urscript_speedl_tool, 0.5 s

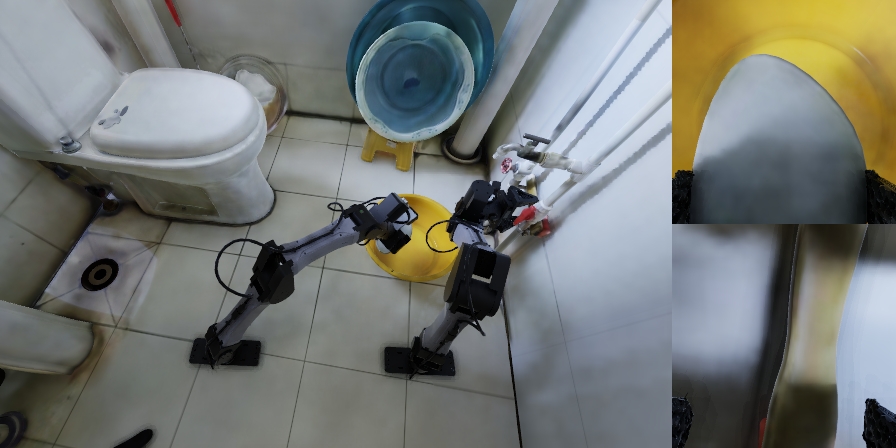R 547 717 482, 100 2 4, 1 -98 18, 84. L 190 828 465, 50 81 32, 55 -1 -84, 81. Camera 972, 0 86 52, 100 -1 0

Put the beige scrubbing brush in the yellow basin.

speedl(in_tool([0.001, 0.004, 0.010, 0.01, 0.00, -0.01]), a=5) # right
rq_move(33) # right
speedl(in_tool([-0.018, -0.002, 0.125, 0.00, 0.02, 0.00]), a=5) # left
rq_move(70) # left
